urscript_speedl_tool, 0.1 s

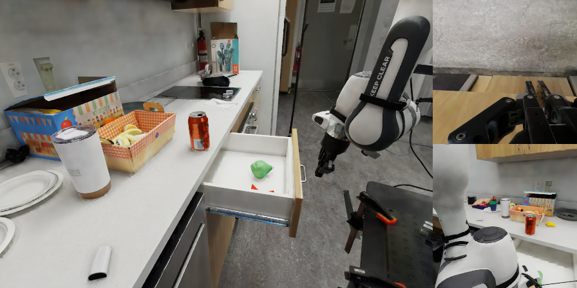R 336 446 613, -10 98 19, -32 15 -94, 10. Camera 546, -2 46 89, 100 4 0

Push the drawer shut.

speedl(in_tool([-0.048, 0.003, 0.017, 0.00, 0.00, 0.00]), a=5)
rq_move(227)
